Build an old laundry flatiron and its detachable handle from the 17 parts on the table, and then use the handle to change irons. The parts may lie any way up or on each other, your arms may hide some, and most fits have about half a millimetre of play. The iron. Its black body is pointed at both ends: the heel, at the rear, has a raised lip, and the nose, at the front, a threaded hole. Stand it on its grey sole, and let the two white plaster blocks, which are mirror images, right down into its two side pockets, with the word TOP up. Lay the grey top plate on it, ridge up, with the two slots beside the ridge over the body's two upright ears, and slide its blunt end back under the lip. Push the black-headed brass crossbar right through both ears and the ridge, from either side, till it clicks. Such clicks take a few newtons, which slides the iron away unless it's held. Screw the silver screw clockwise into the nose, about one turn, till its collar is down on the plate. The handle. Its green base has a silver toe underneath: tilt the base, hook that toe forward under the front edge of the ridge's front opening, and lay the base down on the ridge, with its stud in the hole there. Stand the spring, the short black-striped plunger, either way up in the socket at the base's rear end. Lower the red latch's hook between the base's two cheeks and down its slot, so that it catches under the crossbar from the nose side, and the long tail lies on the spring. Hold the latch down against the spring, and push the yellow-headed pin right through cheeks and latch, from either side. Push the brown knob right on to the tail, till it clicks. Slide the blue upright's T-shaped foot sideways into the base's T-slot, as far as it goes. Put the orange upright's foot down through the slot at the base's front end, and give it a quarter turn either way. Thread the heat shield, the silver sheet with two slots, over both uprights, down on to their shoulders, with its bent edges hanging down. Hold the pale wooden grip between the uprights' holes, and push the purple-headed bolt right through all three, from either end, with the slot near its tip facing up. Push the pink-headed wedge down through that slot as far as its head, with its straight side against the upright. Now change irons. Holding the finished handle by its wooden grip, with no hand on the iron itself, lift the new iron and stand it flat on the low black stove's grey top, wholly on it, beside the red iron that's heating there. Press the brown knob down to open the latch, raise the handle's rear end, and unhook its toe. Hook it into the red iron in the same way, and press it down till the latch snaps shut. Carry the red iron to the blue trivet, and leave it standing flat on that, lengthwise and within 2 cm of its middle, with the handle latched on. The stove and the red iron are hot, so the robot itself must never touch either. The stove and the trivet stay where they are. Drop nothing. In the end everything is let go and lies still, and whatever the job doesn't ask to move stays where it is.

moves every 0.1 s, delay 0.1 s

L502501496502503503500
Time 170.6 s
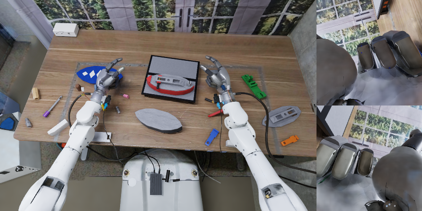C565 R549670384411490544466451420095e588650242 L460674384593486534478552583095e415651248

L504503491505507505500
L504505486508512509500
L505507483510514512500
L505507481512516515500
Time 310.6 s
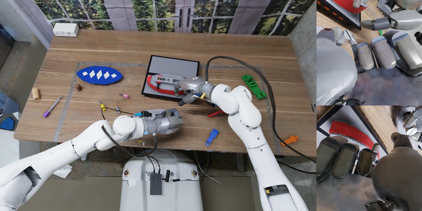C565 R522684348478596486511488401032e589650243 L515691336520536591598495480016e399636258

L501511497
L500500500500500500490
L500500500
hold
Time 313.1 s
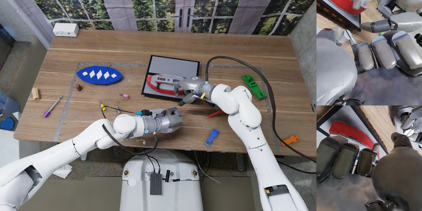C565 R522684348478596486511488401032e589650243 L515691337520536591598495481016e400636258

L501507497
L501509497
L500500500500500500490
L500500500
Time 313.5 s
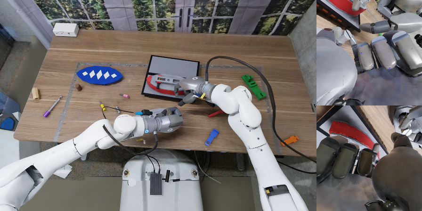C565 R522684348478596486511488401032e589650243 L516691338520535591598495481016e400637258

hold
hold
hold
L500498499
L500495497
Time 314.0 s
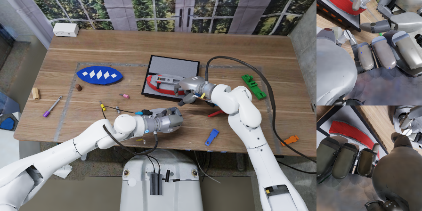C565 R522684348478596486511488401032e589650243 L516691338520536591598495481016e400637258

L500492497499500501490
L500491497
L500493499
L500497500
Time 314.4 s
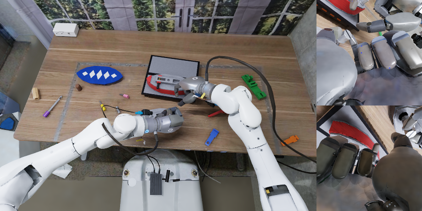C565 R522684348478596486511488401032e589650243 L516689336519537591598496481016e400636259

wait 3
L501501501
L502503502499500501490
L502504502
L502503501
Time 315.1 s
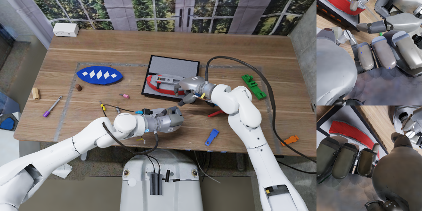C565 R522684348478596486511488401032e589650243 L516689337519538591598496481016e400636259

L502504499
L502504499
L502504499
L502505498
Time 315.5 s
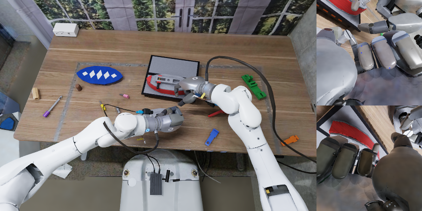C565 R522684348478596486511488401032e589650243 L516690338519538591598497481016e401636259

L502505498
L502505498
L501506498
L501508497
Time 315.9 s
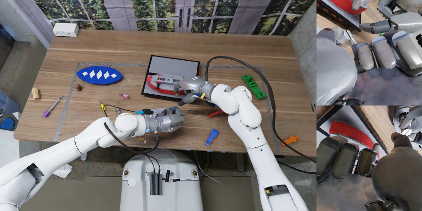C565 R522684348478596486511488401032e589650243 L516691338519537591598496481016e401637259

L501511497
L500500500500500500490
L500500500
hold
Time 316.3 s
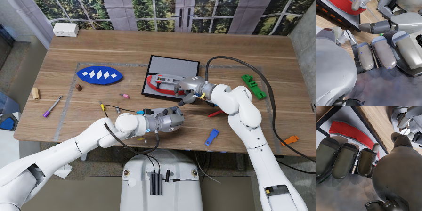C565 R522684348478596486511488401032e589650243 L516691338519537591598496481016e401637259

hold
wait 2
L500497499
L500493498
L500491497
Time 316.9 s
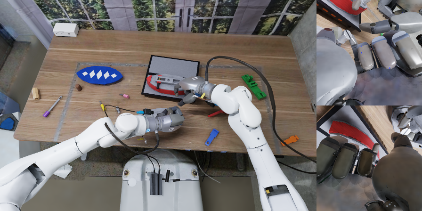C565 R522684348478596486511488401032e589650243 L516691338519537591598496481016e401637259

L499491498499500500490
L499494498
L499496501
hold
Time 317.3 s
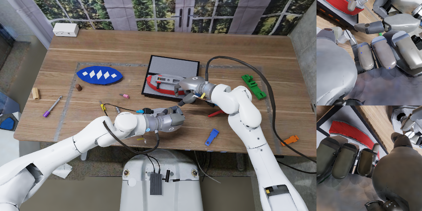C565 R522684348478596486511488401032e589650243 L517688337519538591598496481016e401636260

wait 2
L500502501
L500503502501500501490
L501503501
L503503500
L502503500
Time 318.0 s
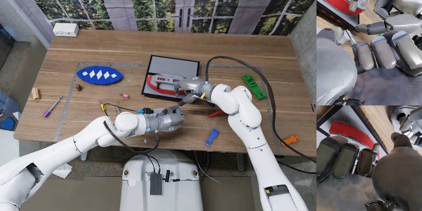C565 R522684348478596486511488401032e589650243 L516689338519537591598497481016e401636260

L501503500
L501503499
L501503499
L502502498
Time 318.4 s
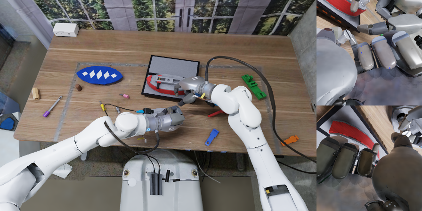C565 R522684348478596486511488401032e589650243 L516690338518537591598497481016e401636260

L502502498
L502501498
L501501498
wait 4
L501501500
L500502500
L500503500
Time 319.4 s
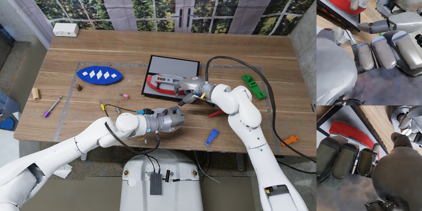C565 R522684348478596486511488401032e589650243 L517691338519537591598497481016e401637260

L499504500
L499504500
L499504500
L499503500
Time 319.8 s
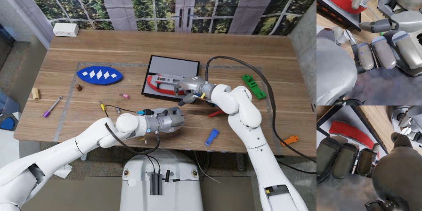C565 R522684348478596486511488401032e589650243 L517692338519537591598497481016e401637259

L500502500
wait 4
L499502500
L499504500
L499506500
L499507500
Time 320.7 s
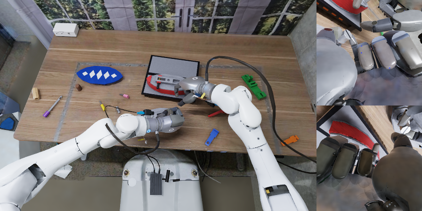C565 R522684348478596486511488401032e589650243 L517692338519537591598497481016e402637259

L499508499
L499507500
L499504500
hold
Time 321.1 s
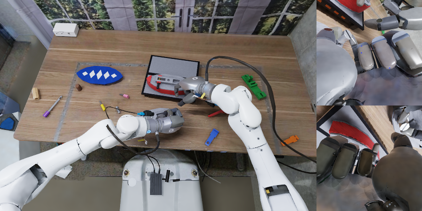C565 R522684348478596486511488401032e589650243 L516695338519537591598497481016e402638259

hold
hold
L500500500500500500517
L500500500500500500517
L500500500500500500512
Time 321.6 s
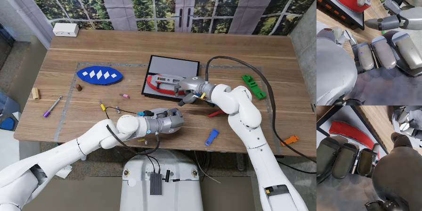C565 R522684348478596486511488401032e589650243 L516695338519537591598497481021e402638259

hold
hold
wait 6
L498492494
L497484489
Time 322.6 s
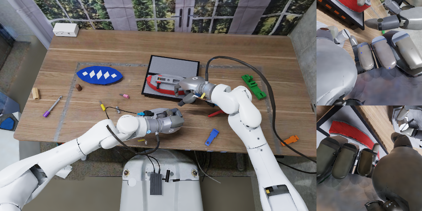C565 R522684348478596486511488401032e589650243 L516695337519537591598497481027e401637258

R498500498501496499500 L485478486499500493500
R496500495503492498500 L474476485498500486500
R494500492505487496500 L457485489496499480509
R492501489506484494500 L450491491495499475509
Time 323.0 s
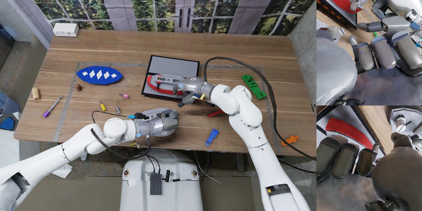C565 R521684346481597487519491402032e590649244 L510686331525536590596481480029e393633251

R490501487507480493500 L450498496491494476500
R488501486509478492500 L458500497488491478500
R489501488508480493507 L471497497486489480500
R490501488507482494507 L477497498483488482500
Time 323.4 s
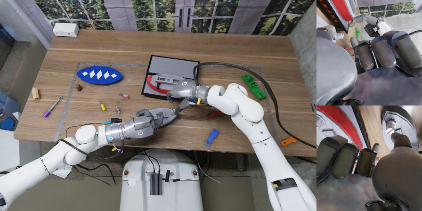C565 R516685340493600494545498411032e594645248 L494682329531538587584447493035e385628240

R493501492505486495500 L485495498482487483500
R495501495504490496500 L490493498482487484500
R498500499502495498500 L494493497481487484500
L496493498481487485500
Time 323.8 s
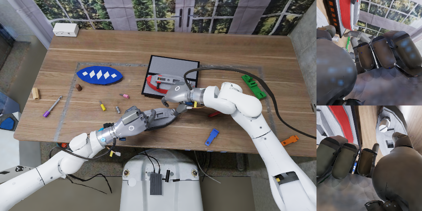C565 R513685337500600500560500420035e595643251 L487680329526554580566430526035e383626234

L498493498481486487505
L499493498480486487505
L501494498480486487507
L502496499480486488505
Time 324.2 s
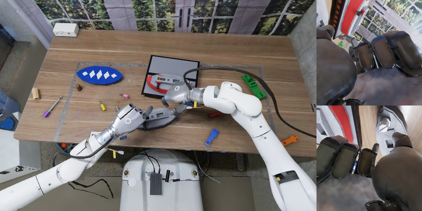C565 R513685337500600500560500420035e595643252 L486678329523571566543431559040e382626231

L504498500479486488506
L505498501479485489505
L507500502479485491507
L509502502479485491505
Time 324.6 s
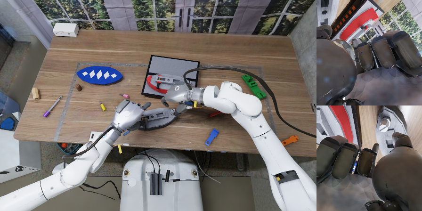C565 R513685337500600500560500420035e595643252 L486680330522586546517450585047e384629229

L510504504479485492500e524530500
L511505506478484493500
L511505506480485494500
L511504506482487494500
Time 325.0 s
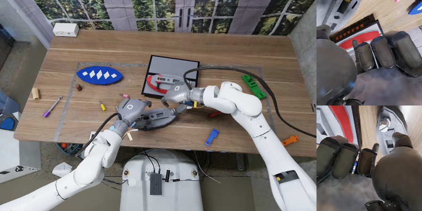C565 R513685337500600500560500420035e595643252 L489684330522595521493480598050e393640229

L510503504486490495500
L507501505490493497500
L504500503495497498500
L502498503
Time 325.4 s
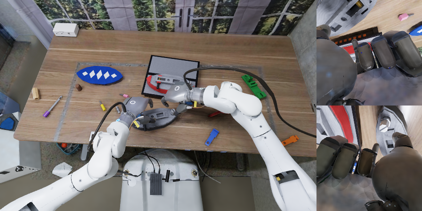C565 R513685337500600500560500420035e595643252 L491686331526596506480499598050e402647235

hold
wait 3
R503507503500502500493 L499507501
R507515505500504500493 L497514500
R507518503500504500500 L496521498499499501495
